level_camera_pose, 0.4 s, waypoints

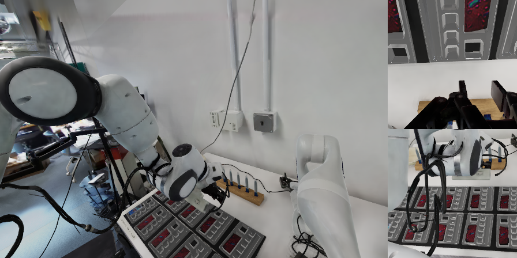R 21 547 554, 29 92 27, -68 0 73, 37. Camera 644, -5 34 94, 99 16 0
R505637388529592527432500573037

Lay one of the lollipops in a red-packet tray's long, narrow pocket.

R541643393553567552429500571037
